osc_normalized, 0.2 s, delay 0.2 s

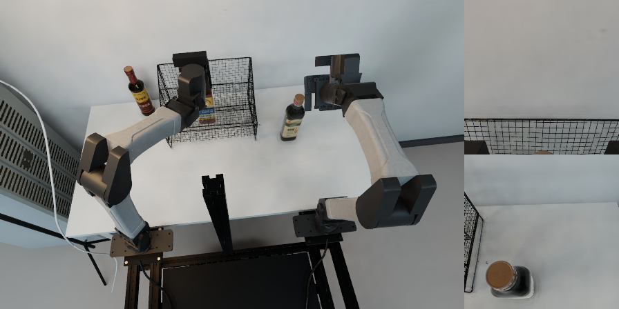R 327 -308 254, 71 -2 -70, -3 -100 0, 74. L 480 65 286, 99 -3 -12, -2 -100 3, 32. Camera -178 1 893, 49 -3 -87, -10 -100 -2

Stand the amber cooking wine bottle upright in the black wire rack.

[0.000, 0.000, 0.000, 0.000, 0.000, 0.000, -1.00, -0.004, 0.002, 0.017, -0.001, -0.009, -0.001, -0.50]
